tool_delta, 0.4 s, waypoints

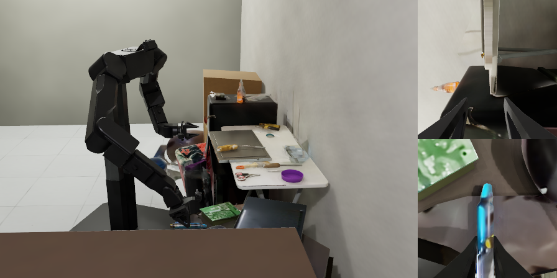R -83 859 1391, 43 91 -1, -1 -1 -100, 19. L -67 756 2209, 100 0 0, 0 100 0, 43. Camera 884, 0 34 94, 100 0 0

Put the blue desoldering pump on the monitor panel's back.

R591466385504500493481 L500500500500500500502
